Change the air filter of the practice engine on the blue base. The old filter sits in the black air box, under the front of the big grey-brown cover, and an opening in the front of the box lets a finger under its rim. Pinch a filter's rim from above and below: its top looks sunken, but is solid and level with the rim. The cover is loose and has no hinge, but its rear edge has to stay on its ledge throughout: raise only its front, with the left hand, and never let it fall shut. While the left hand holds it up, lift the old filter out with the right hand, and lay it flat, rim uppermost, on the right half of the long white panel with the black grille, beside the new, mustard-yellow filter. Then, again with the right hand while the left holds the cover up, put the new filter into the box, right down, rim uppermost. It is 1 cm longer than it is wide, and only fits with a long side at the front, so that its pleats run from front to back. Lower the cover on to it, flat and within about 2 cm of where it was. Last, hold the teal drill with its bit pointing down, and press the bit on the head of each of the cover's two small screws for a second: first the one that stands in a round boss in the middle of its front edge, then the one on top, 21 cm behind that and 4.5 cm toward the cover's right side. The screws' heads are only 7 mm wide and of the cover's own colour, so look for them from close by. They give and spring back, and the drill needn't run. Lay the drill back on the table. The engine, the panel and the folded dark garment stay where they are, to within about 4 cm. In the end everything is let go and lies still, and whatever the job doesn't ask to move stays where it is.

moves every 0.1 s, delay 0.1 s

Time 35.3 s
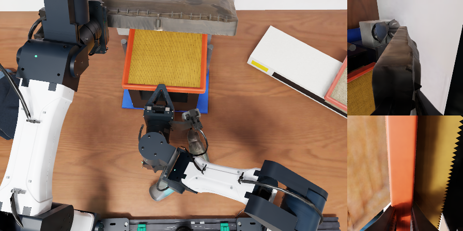C570 R489658328503500600494600500014 L457629355505558582505418558020

R498494498 L500504500
R500496499 L500504500
R500497500 L500504500
R500498500 L501504500
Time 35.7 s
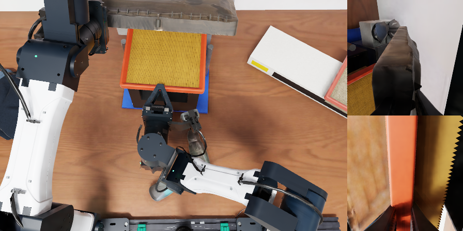C570 R489657328503500600493600501014 L457629355505558582505418558020

R499498500 L501504500
L501504500
L500504500
L500504500
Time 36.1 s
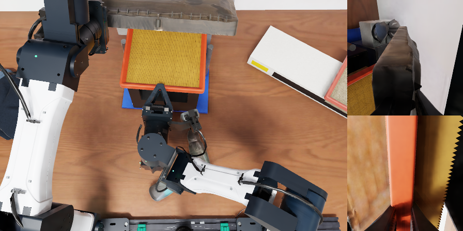C570 R489657328503499600493600501014 L457629355505558582505418558020

L500504500
R500504512 L500504500
R500508523 L501504499
R499509522 L501504499
R500516522 L500504500
R499517518 L500504500
